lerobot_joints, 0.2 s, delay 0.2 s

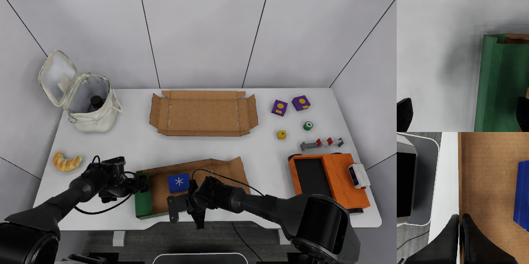R joints 61 111 -65 7 38 -45, 173 41 51, 3 24 -97, 98 17 7, 3. L joints -12 87 -37 -5 39 -23, 226 245 50, 5 -7 -100, 25 -96 8, 98. Camera 10 19 856, 49 -1 -87, -1 -100 0
{"right_j1.pos": 61.1, "right_j2.pos": 110.6, "right_j3.pos": -65.1, "right_j4.pos": 6.9, "right_j5.pos": 38.1, "right_j6.pos": -45.2, "right_grip.pos": 3, "left_j1.pos": -12.1, "left_j2.pos": 87.4, "left_j3.pos": -36.6, "left_j4.pos": -4.9, "left_j5.pos": 38.6, "left_j6.pos": -22.6, "left_grip.pos": 99}

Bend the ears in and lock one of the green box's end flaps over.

{"right_j1.pos": 61.5, "right_j2.pos": 112.8, "right_j3.pos": -63.4, "right_j4.pos": 7.5, "right_j5.pos": 39.4, "right_j6.pos": -44.3, "right_grip.pos": 0, "left_j1.pos": -10.5, "left_j2.pos": 87.4, "left_j3.pos": -35.5, "left_j4.pos": -8.2, "left_j5.pos": 38.0, "left_j6.pos": -13.5, "left_grip.pos": 100}
